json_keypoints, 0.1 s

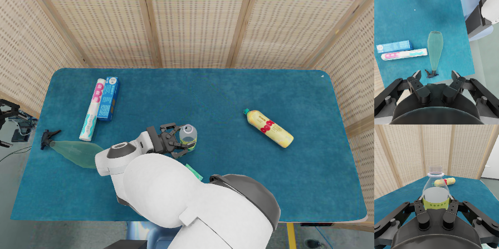R 492 -21 133, 41 -88 -25, -90 -43 2, 61. L 454 532 255, -4 -17 -98, -97 23 0, 85. Camera 244 -20 890, 36 1 -93, 2 -100 0
{"right": {"points": [442.7, 84.5, 162.7, 528.7, -3.3, 131.7, 455.2, -38.2, 133.6]}, "left": {"points": [458.6, 552.8, 372.8, 402.6, 544.4, 254.7, 504.8, 520.4, 254.6]}}

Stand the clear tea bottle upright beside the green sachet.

{"right": {"points": [443.7, 86.1, 148.8, 511.5, -10.1, 117.5, 474.3, -27.6, 117.7]}, "left": {"points": [458.6, 552.8, 372.9, 402.8, 544.3, 254.8, 504.9, 520.3, 254.8]}}
